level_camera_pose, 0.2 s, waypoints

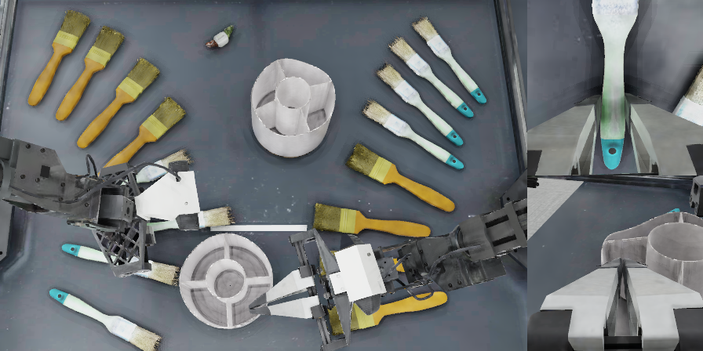R -5 710 29, -96 13 -26, -26 0 96, 0. L -184 800 149, 13 99 2, 20 0 -98, 17. Camera 822, 0 96 28, 100 0 0
R499677257404513474474500596000 L454700287513599502520500402017

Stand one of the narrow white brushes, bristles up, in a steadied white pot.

R501684258406521474474500596000 L445699288513599502520500402000
